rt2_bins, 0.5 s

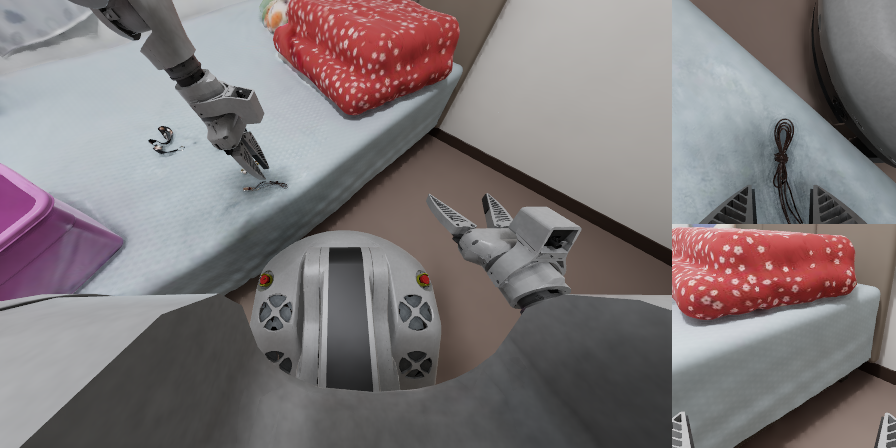R 287 -258 121, 94 0 -34, 0 -100 1, 119. L 429 242 66, -2 -20 -98, -100 7 0, 34. Base. Head 0 62. Camera 35 25 482, 46 0 -89, 0 -100 0

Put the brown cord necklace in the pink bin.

0 128 128 128 128 128 128 2 127 113 108 128 128 123 181 128 128 128 128 128
